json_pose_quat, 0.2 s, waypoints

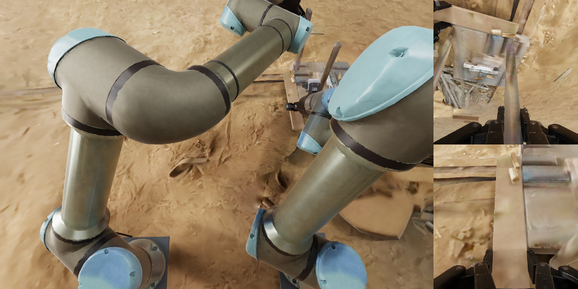R 557 -320 56, 50 -1 -87, -1 -100 1, 45. L 720 -285 319, 20 -68 -70, 96 27 2, 22. Camera 72 23 809, 40 -2 -92, -2 -100 1
{"right": {"position": [0.557, -0.320, 0.056], "rotation": [0.005, 0.966, -0.005, 0.260], "gripper": 0.045}, "left": {"position": [0.720, -0.285, 0.319], "rotation": [0.313, 0.561, 0.732, -0.227], "gripper": 0.022}}

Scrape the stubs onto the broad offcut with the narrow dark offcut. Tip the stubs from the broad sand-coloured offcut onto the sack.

{"right": {"position": [0.546, -0.311, 0.065], "rotation": [0.001, 0.964, 0.009, 0.264], "gripper": 0.005}, "left": {"position": [0.721, -0.283, 0.322], "rotation": [0.326, 0.606, 0.692, -0.220], "gripper": 0.000}}
